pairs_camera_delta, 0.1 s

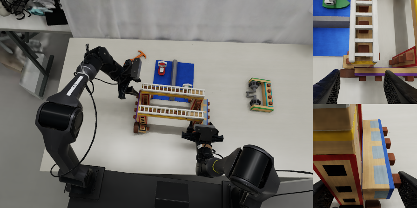R 189 88 919, 7 -61 79, 100 9 -2, 74. L -81 -70 879, 51 38 77, -12 92 -37, 54. Camera 950, 2 -39 -92

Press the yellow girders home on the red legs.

R: position x=+0 y=+0 z=+0 grip=-40 | L: position x=-2 y=+2 z=+6 rotation rx=-1.0 ry=-0.7 rz=-0.5 grip=+1
